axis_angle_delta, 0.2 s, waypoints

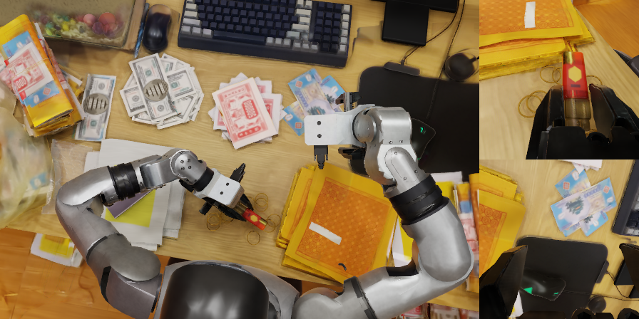R 324 -142 204, 26 17 -95, 93 24 29, 75. L 158 -6 59, -36 -78 -51, -91 40 4, 21. Camera 80 -8 944, 20 4 -98, 19 -98 0

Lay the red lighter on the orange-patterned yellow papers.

right position: 0.0 0.0 0.0; rotation: 0.20 -0.65 0.73 0.1; gripper: 7.6
left position: 0.4 -0.1 0.5; rotation: -0.76 -0.61 0.24 1.2; gripper: 0.6
